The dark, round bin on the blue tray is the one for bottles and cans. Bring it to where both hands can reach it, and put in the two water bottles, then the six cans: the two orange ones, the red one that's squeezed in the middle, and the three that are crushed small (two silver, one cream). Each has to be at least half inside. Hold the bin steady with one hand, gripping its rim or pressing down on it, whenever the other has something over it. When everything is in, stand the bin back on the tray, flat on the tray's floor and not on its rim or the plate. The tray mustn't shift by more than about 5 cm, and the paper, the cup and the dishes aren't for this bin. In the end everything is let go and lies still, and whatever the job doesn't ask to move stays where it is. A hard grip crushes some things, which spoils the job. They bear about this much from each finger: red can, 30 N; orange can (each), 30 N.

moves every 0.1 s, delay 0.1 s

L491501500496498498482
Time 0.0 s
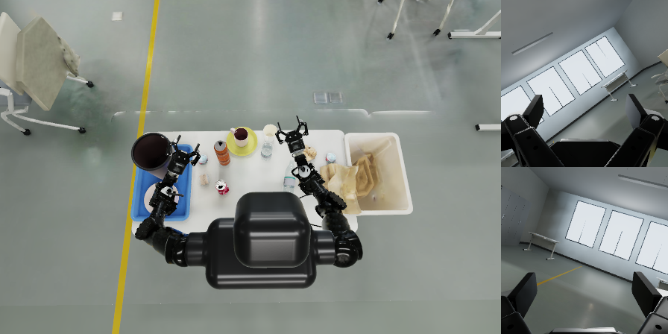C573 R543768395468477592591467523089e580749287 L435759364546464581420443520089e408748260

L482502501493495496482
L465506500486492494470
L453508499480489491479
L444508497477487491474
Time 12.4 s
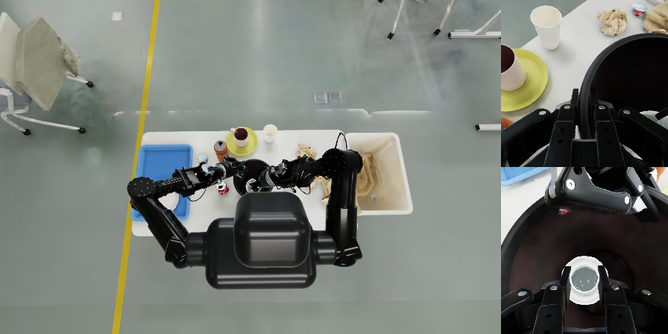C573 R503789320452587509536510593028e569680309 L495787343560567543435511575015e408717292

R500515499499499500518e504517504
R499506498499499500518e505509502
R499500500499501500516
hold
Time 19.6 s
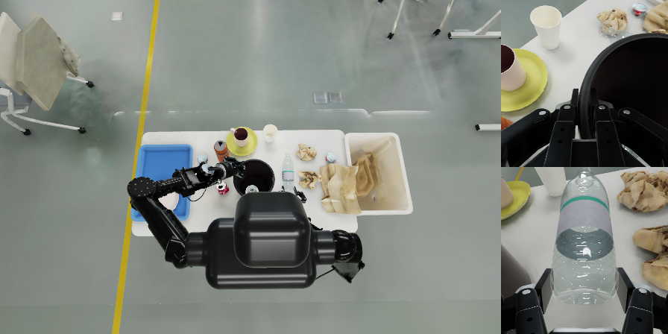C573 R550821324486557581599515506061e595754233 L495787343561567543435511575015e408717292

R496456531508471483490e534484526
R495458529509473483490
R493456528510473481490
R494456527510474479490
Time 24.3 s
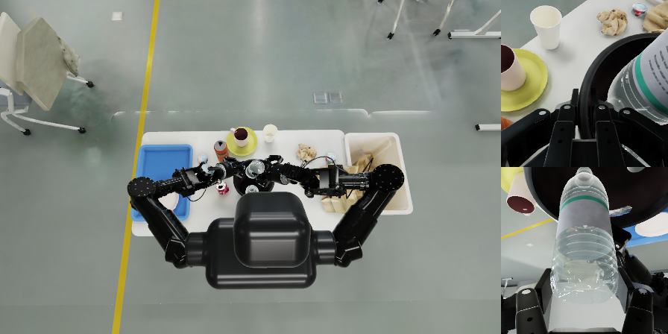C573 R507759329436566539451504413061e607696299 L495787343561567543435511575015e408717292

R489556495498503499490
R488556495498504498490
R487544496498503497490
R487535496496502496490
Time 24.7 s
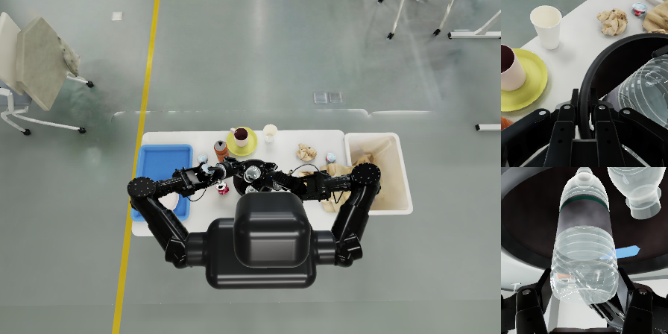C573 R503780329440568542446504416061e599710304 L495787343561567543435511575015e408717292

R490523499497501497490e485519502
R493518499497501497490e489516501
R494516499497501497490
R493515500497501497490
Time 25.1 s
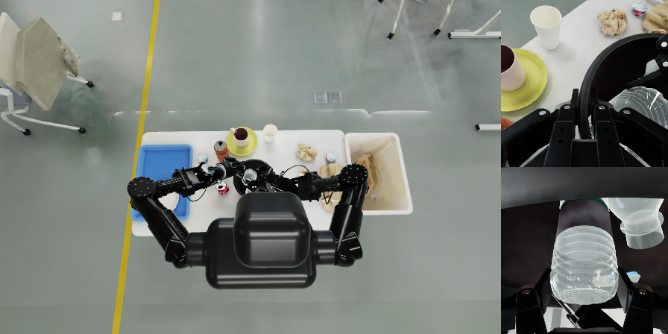C573 R500789329444572540445503417061e592717305 L495787343561567543435511575015e408717292

R492514500497501496490
R492513500496502496490
R490512500496502495490
R490512501496502494490
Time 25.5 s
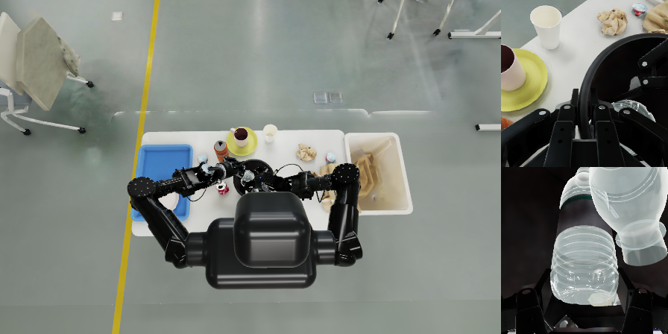C573 R497794329449578537443502418061e587719306 L495787343561567543435511575015e408717292

R492506500498500497490
R496501500
R500500501500500500514
R501501501500501500512
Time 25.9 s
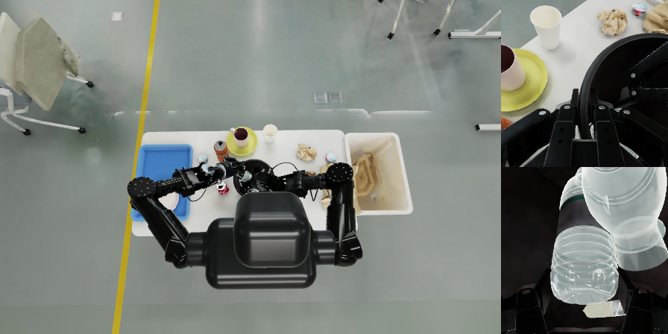C573 R495797329452580536443502418061e582720307 L495787343561567543435511575015e408717292

R501501501500501500510
R500500500
hold
hold
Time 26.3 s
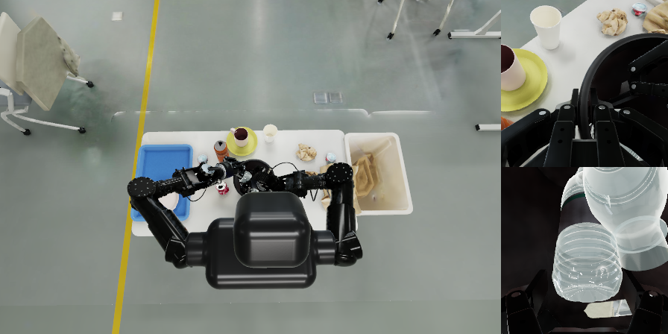C573 R495797329452580536442502418072e583719307 L495787343561567543435511575015e408717292

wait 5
R506488495 L500500499500500501507
R512476491
R518459490
R521448489
R519446493502499500495
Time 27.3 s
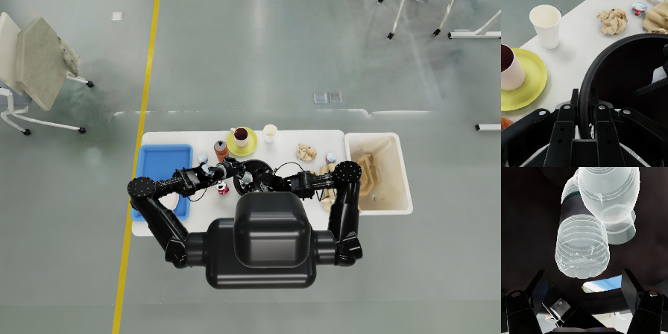C573 R499786324452581534442500419072e588713307 L495787343560567543435511575016e408717292

R516444502504499500495
R527462514497503508493
R538477527492506514493e557479468
R552495539490511517493e559494461 L499500501500500500514
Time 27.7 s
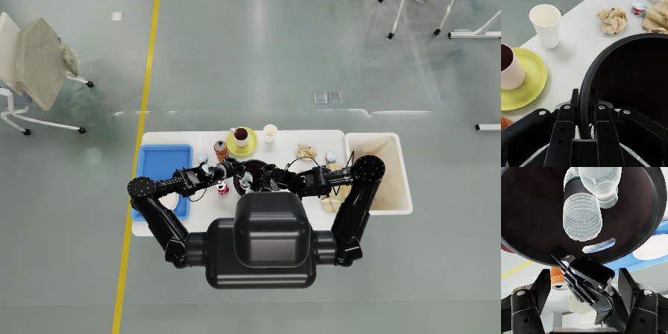C573 R506768324446578531443492418065e598694305 L495787343560567543435510575016e408717292

R552501543491511519493
R544516535491510515493 L500499501501500499517
R533524529493508511493 L500498502501500499509
R507533515496503505493 L500499501500500500505
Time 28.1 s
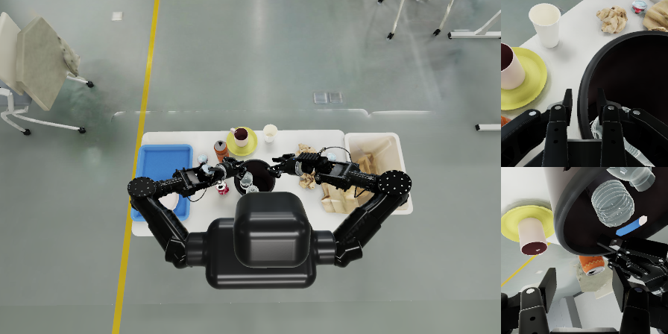C573 R522769338431567529439468428055e613696294 L495787342560567543435510575032e408717292

R490540509499501500493
R482534501499499500493 L497487499
R487528500499499500493 L493475497
R494515500500499500493 L489463496501500500518
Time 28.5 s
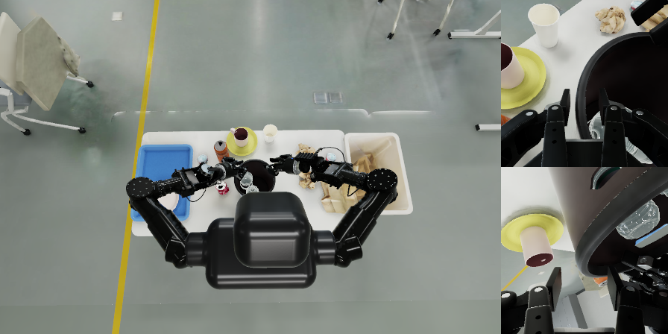C573 R520782342430565529438465430046e610704297 L494785341560568542435511575035e407715291

R497506498500499500493 L487458496501500500518
R500501499500500500493 L477467512498499506530
R501501499500500499493 L467479527495499511521
R501501499500500499493 L462485539494498514524
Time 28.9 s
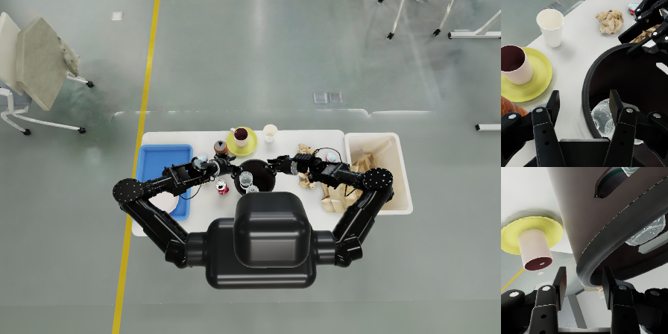C573 R519785342430565529438465430036e608706298 L487773342557573539435511575062e403705289

R501501499500499500493 L460490542493497515514
R501501500500500500493 L464496541493496515508e530460522
R501501501500500499493 L467498539493496515500e542453525
R500500500500500500493 L478498537497498513500
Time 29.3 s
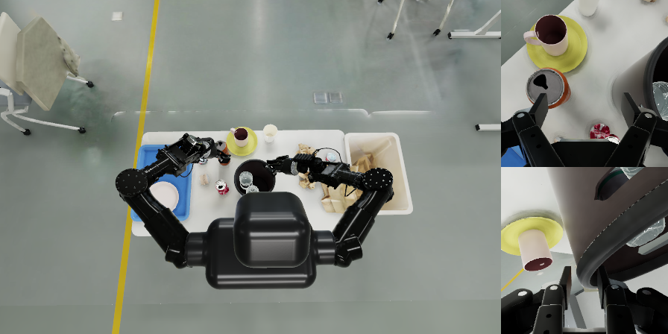C573 R519785342430565529438465429027e608706298 L469773356537588530429507570081e410695295

R500500499500500500493 L486504532498499511500
R500500500500500500493 L496522513498500506500
R500500500500500500493 L505527506
R500500500500500500493 L505520498e510505506
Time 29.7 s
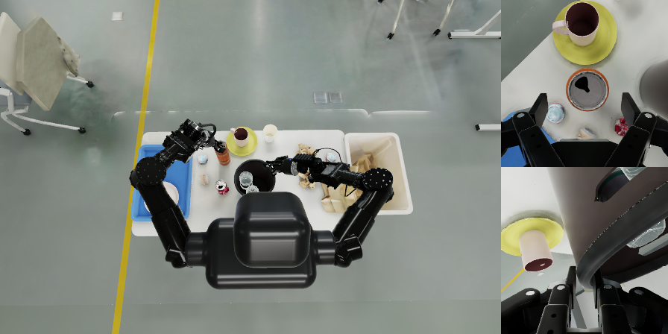C573 R519785342430565529438465429018e608706298 L464777366526592528427499568081e423689302

R500500500500500500494 L501509498e507499503
R500500500500500500494 L503498501
R500500500500500500495 L503498501
R500500500500500500507
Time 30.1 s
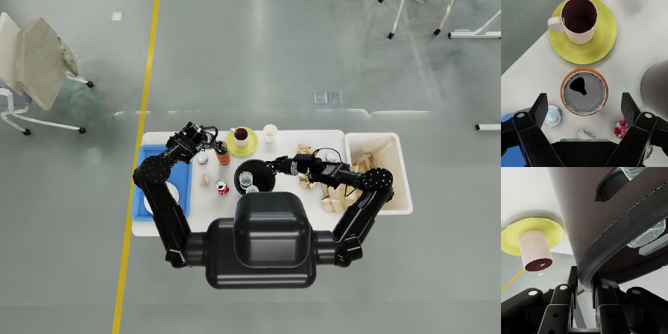C573 R519785342430565529438465429016e608706298 L464781366526593528427500568081e425690303

hold
hold
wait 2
L501511501
L502522502
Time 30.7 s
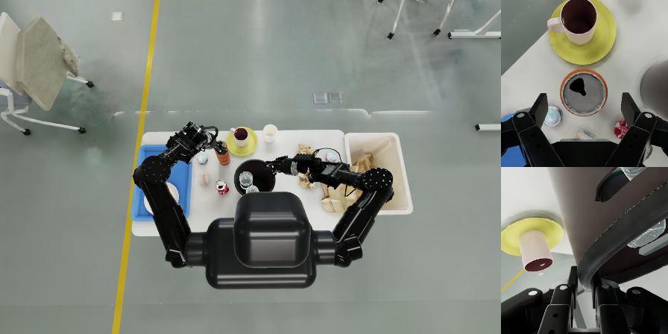C573 R519785342430565529438465429016e608706298 L465781366526592528427500568081e425691304

L502528499
L501526499
L500516499499500500494e510504504
L500507499499500500494e508498503
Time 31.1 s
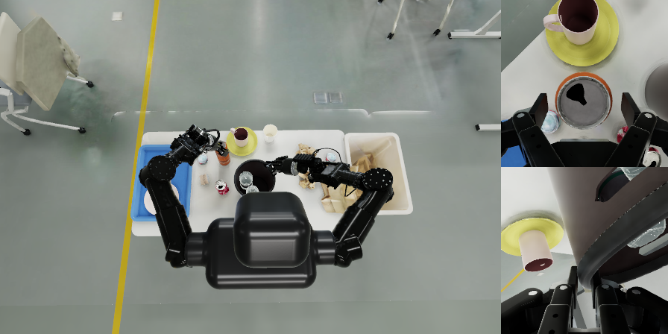C573 R519785342430565529438465429016e608706298 L465790367526592528427500568080e427696305

L502499501500500500488
L501499501501500500488
L500500500500500500488
L500500500500500500488
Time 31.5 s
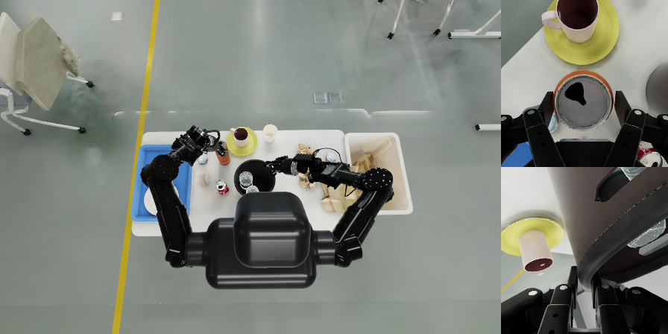C573 R519785342430565529438465429016e608706298 L465791367526593528427500569067e429695306

L499500500500500500488
L500500500500500500488
L500500500500500500488
L500500500500500500494
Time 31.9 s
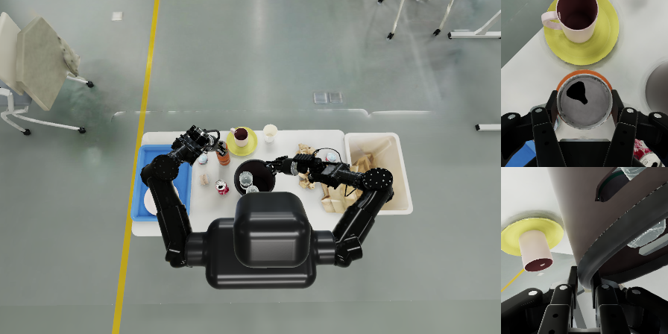C573 R519785342430565529438465429016e608706298 L465791367526593528427500569058e429695306

L500500500500500500494
L500500500500500500494
L500500500500500500504
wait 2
L500487499
L501474499
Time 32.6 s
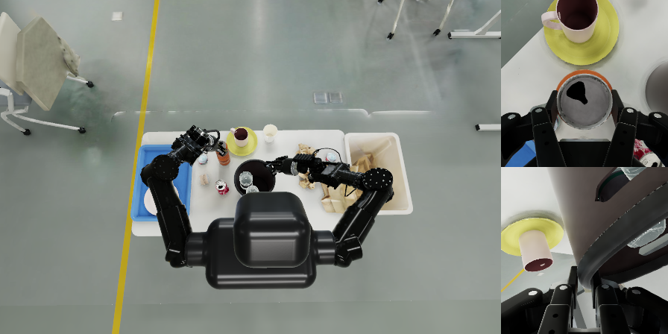C573 R519785342430565529438465429016e608706298 L465790366526593527427500569058e428694306

L510455493502503499500
L520444485503507498500
L529440477503509497500e500451482
L531443474504510498500e505451480
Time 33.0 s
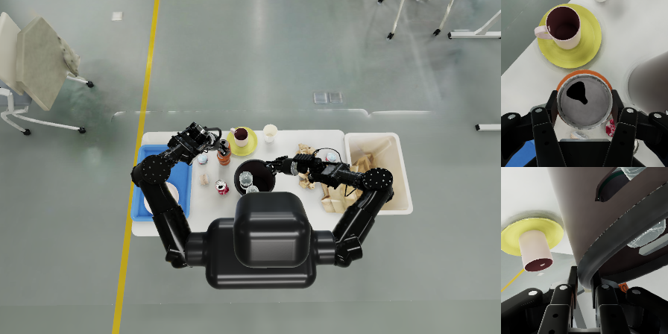C573 R519785342430565529438465429016e608706298 L471774361529592526432501573058e426683302

L537447469504512498500
L539452465504512497500
L540462459503512498500
L541469456502513498500e515469481
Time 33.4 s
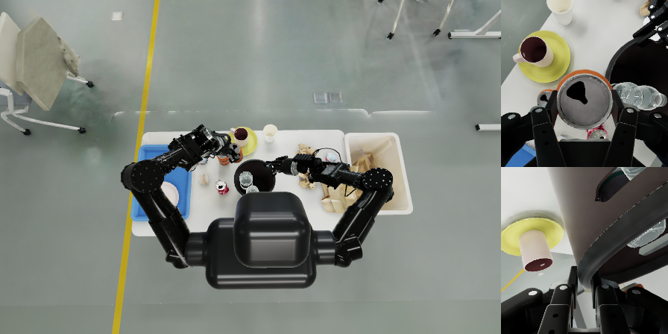C573 R519785342430565529438465429016e608706298 L487754347537590524445500583058e428668294

L542481454501513499500e523472485
L542489455502513500500
L535504464501511501500
L527514473499508501500
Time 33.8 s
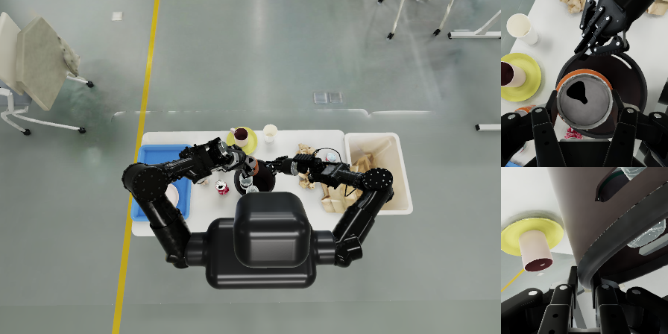C573 R519785342430565529438465429016e608706298 L503748329542589519459500591058e435659290

L518526486499504501500e527502509
L512535495e526509513
L509549500499501502500
L511558501497501502500
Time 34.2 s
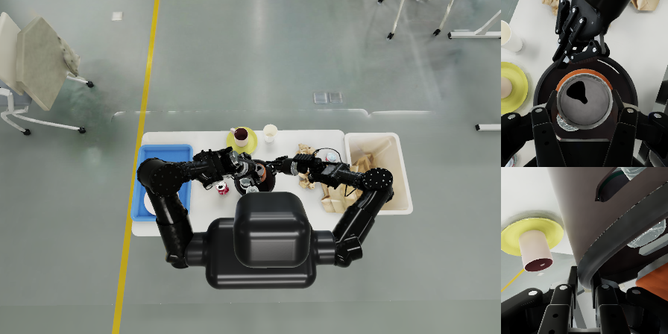C573 R519785342430565529438465429016e608706298 L511758325543589517464499593058e444662294

L510568501497500503500
L511571500498500503500e519557531
L510573497497501504500e516564527
L508573496495500505500
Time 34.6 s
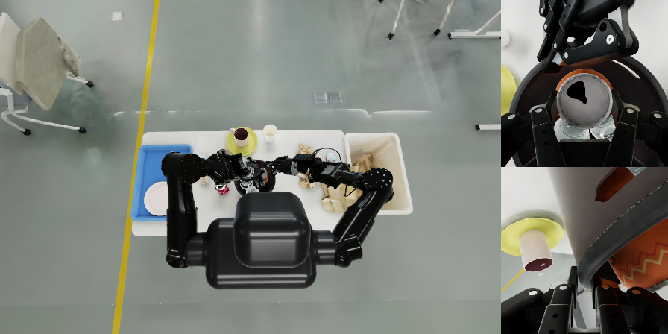C573 R519785342430565529438465429016e608706298 L515783328540590516465499593058e453679305

L506563495496500507500
L506551493496500507500e516549505
L505536495497501506500e507541502
L502529496497500504500
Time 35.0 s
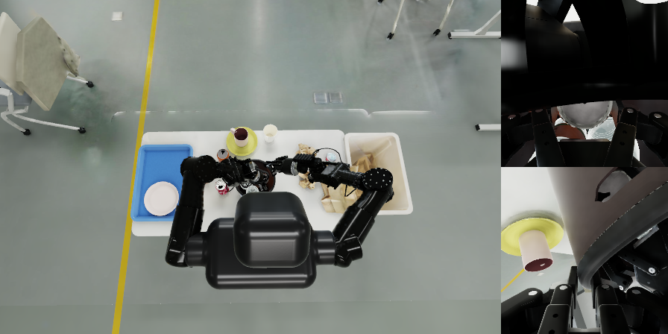C573 R519785342430565529438465429016e608706298 L518805328531594513465499594058e460698309

L502516497498500502514
L501507496499500501512
L501502498499500500509
hold
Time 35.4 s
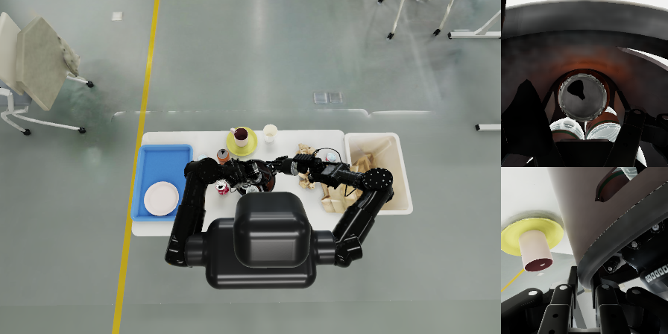C573 R519785342430565529438465429016e608706298 L518811328529595511465500594068e461706309

hold
hold
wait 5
L499486500501500497500
L498472499502500495500
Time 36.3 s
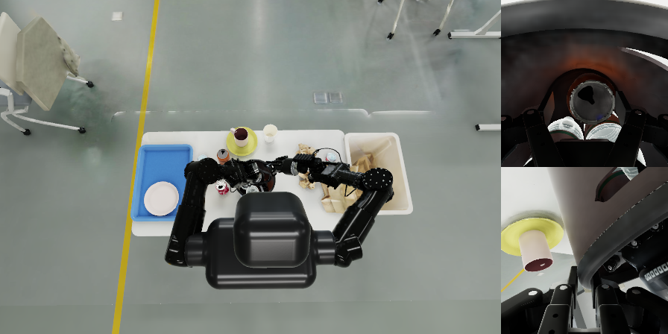C573 R519785342430565529438465429016e608706298 L518810327530595510465501594069e460704309

L492450503504499493500
L489435505504498491500
L490428505504499493500e461453492
L493428504504500496500e471452487
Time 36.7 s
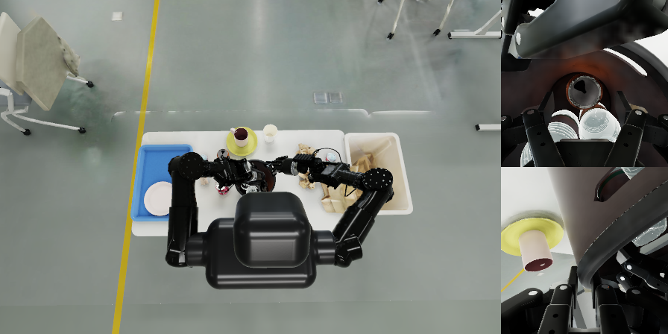C573 R519785342430565529438465429015e608706298 L516791325539591512465502594069e449692309

L488446510502498499512
L482462518501495500512
L466482532501491501508
L453494543500488502500e482487491
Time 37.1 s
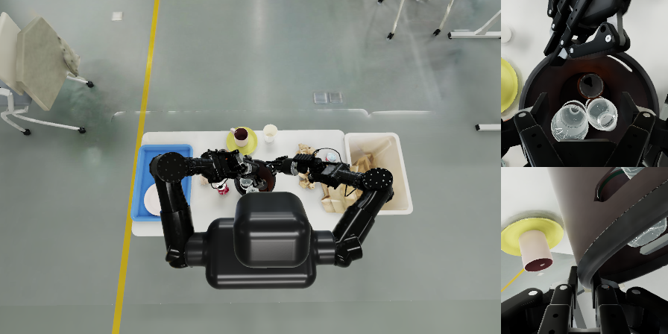C573 R519785342430565529438465429015e608706298 L510772329540591515462501592080e440679304

L444508549500485502500e485495494
L447511549501485501500
L447521544500486501500
L446529542499486501500
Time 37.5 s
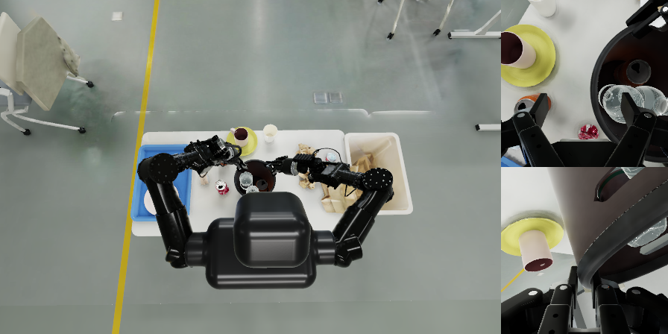C573 R519785342430565529438465429015e608706298 L489775347534592522445500584080e434679303

L449539537499487501500
L452545533499487501500
L461554525499489501500e505542511
L470560520499491501500e510550509
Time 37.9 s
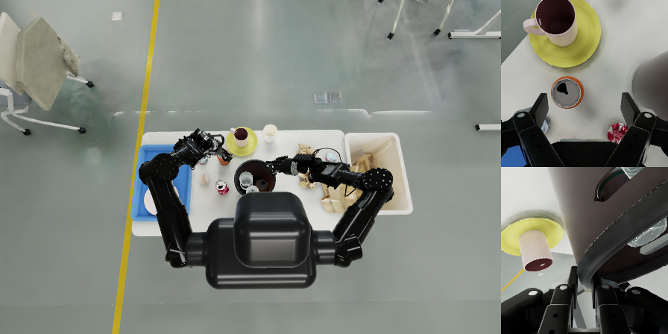C573 R519785342430565529438465429015e608706298 L469790362528592527431500572080e431691306

L487553509499496500500
L499544501
L503525498
L502510498
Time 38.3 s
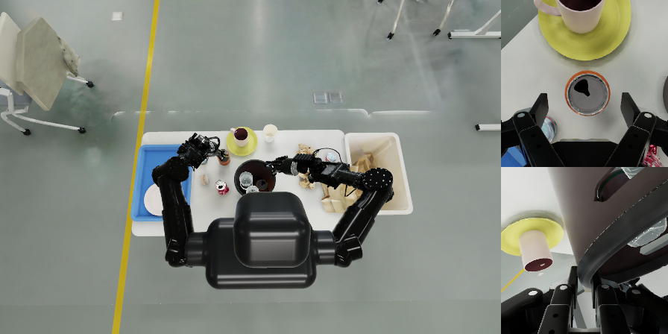C573 R519785342430565529438465429015e608706298 L464808367526592528427500568080e434706308

hold
hold
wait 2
L501511501
L502522502
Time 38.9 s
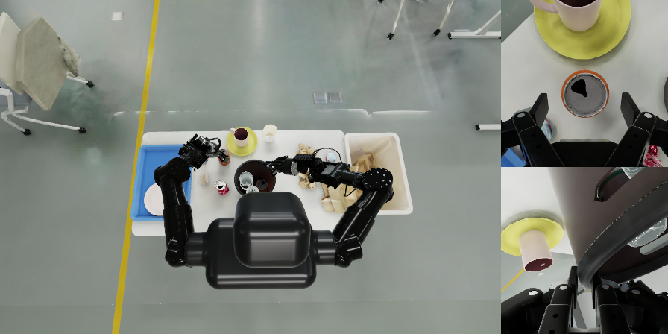C573 R519785342430565529438465429015e608706298 L464810367526592528427500568080e436709308

L502527499
L503525498
L502515498499500500494
L502506498499500500494
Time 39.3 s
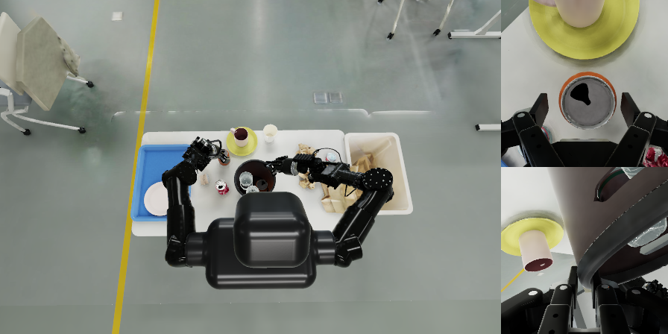C573 R519785342430565529438465429015e608706298 L465819367526592528427500568080e439717308

L500501500500500500488
L499500500500500501488
L499500500500500501488
L500500500500500500488
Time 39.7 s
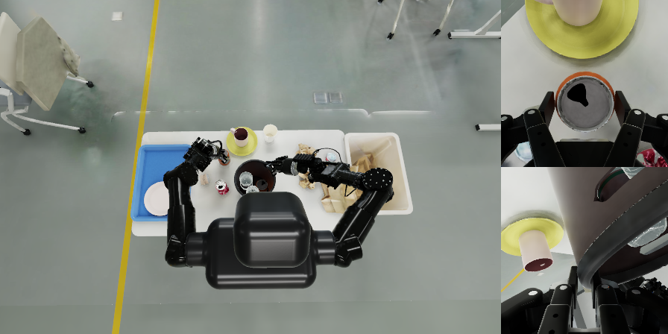C573 R519785342430565529438465429015e608706298 L465820367526592528427500568066e440719307

L500499500500500500488
L500500500500500500488
L500500500500500500488
L499500501500500500494
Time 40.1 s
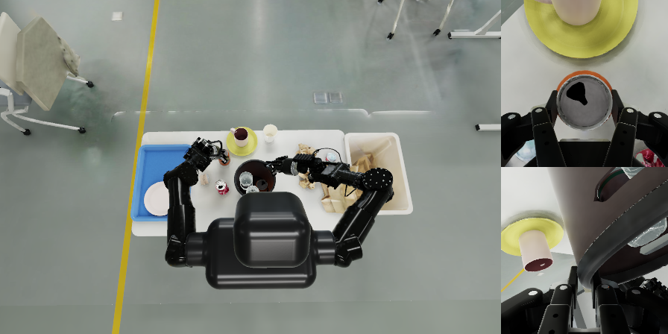C573 R519785342430565529438465429015e608706298 L465820367526592528427500568058e440719307

L500500500500500500494
L500500499500500500494
L500500499500500500504
hold
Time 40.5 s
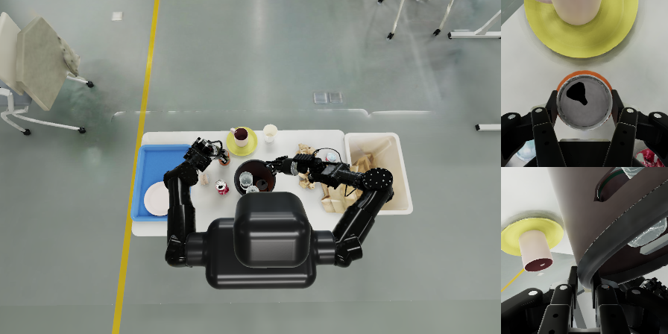C573 R519785342430565529438465429015e608706298 L465820367526593528427500568058e440718308

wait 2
L500486501
L501472501
L507448501501505501500
L512434499501509501500
